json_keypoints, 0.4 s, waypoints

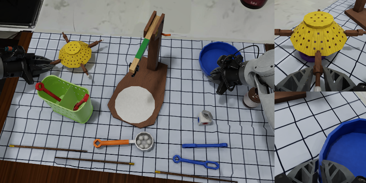R 521 -241 37, 37 44 -82, 86 -49 12, 5. L 513 324 59, 46 -68 -57, -82 -58 4, 13. Camera 88 -12 806, 42 3 -91, 8 -100 0
{"right": {"points": [476.6, -294.3, 134.6, 509.9, -234.8, 35.1, 531.7, -247.1, 38.2]}, "left": {"points": [458.4, 406.0, 127.7, 499.7, 314.6, 59.8, 526.6, 333.6, 58.6]}}

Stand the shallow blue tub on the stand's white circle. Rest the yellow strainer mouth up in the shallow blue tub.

{"right": {"points": [476.3, -294.3, 134.4, 512.1, -236.0, 35.3, 529.3, -245.8, 37.8]}, "left": {"points": [438.8, 399.3, 170.2, 481.3, 307.3, 105.2, 497.4, 318.8, 102.6]}}
